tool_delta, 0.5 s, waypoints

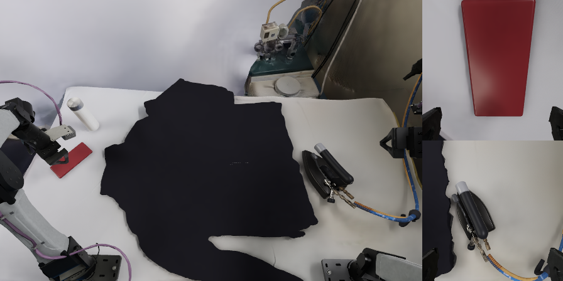R 469 495 276, 1 88 48, 100 -1 -1, 90. L -571 743 379, -1 100 3, 76 3 -65, 89. Camera 816, -1 86 50, 100 1 0

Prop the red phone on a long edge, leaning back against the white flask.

R500500500 L486507560496497498501
